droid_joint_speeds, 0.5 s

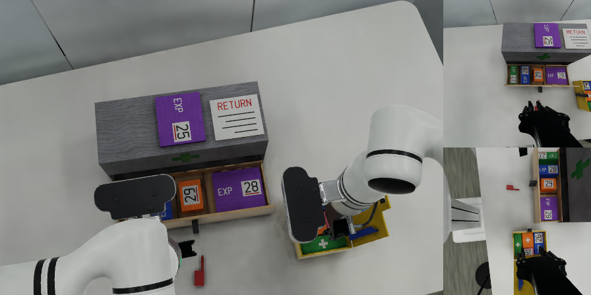R joints 52 82 -138 -96 69 80 -22, 287 -173 87, 0 2 -100, 100 -6 0, 45. L joints -63 -91 144 109 -56 -85 270, 286 97 115, 21 -1 -98, -5 -100 0, 16. Camera 164 37 900, 33 -7 -94, -22 -98 0

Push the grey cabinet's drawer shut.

[0.00, 0.00, 0.00, 0.00, 0.00, 0.00, 0.00, 0.27, 0.00, -0.40, 0.32, -0.07, 0.51, -0.05, -0.37, 1.00]
